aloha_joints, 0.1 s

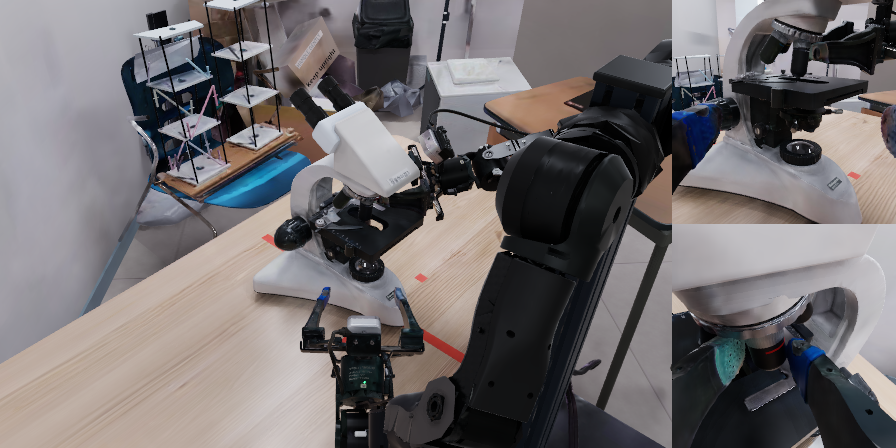R joints 29 47 -63 90 33 4 16, 344 -25 226, 63 77 -12, 77 -60 22, 28. L joints 4 -40 36 56 -8 -26 -84, 235 144 187, 61 -71 36, -76 -65 1, 93. Camera -135 617 768, 53 -59 -61, -75 -66 0
[0.067, -0.692, 0.625, 0.971, -0.147, -0.459, -1.462, 0.98, 0.514, 0.827, -1.096, 1.571, 0.581, 0.077, 0.286, 0.30]

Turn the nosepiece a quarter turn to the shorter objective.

[0.067, -0.692, 0.625, 0.971, -0.147, -0.459, -1.462, 1.00, 0.406, 0.789, -1.095, 1.679, 0.601, -0.137, 0.208, 0.29]
